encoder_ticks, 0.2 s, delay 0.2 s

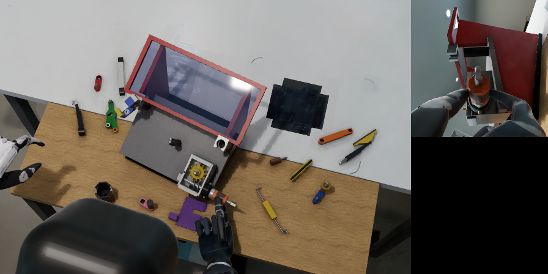R joints -7 -12 44 -26 85 -17 -60, 384 -47 78, 86 40 33, 37 -4 -93, 22, tips 2 91 168, 1 135 181, -12 97 120, -32 101 120, -51 103 119. L joints 16 99 -31 -43 -10 13 59, 311 325 215, 53 -51 -68, 81 8 58, 36, tips -13 106 157, -14 164 162, 5 116 106, 20 117 104, 41 119 105. Camera -16 -147 1315, 39 13 -91, 31 -95 0
1969,1908,2551,1747,3018,1855,1364,22,2,91,168,1,135,181,-12,97,120,-32,101,120,-51,103,119,2226,3179,1691,1554,1934,2191,2721,36,-13,106,157,-14,164,162,5,116,106,20,117,104,41,119,105

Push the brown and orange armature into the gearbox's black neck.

1977,1922,2528,1753,3021,1886,1380,0,2,90,168,1,135,181,-12,97,120,-32,101,120,-51,103,119,2226,3179,1691,1554,1934,2191,2721,40,-13,107,157,-14,164,162,5,116,106,20,117,104,41,119,105
